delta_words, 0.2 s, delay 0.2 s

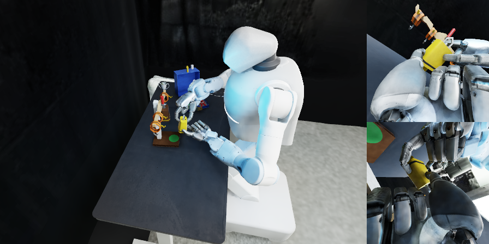R 3 783 874, -7 75 -66, 99 12 3, 35, tips -55 -71 199, -53 -116 200, -27 -76 98, -7 -80 92, 11 -87 83. L 8 807 856, -81 -58 -2, -6 5 100, 59, tips -55 63 200, -55 134 200, -22 76 100, -3 78 94, 16 85 83. Camera 973, 0 67 74, 100 0 0

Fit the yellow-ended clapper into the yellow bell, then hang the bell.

R right 0 tipaway 0 open 18t500500500i500500500 L tipaway 0 close 43l500500500
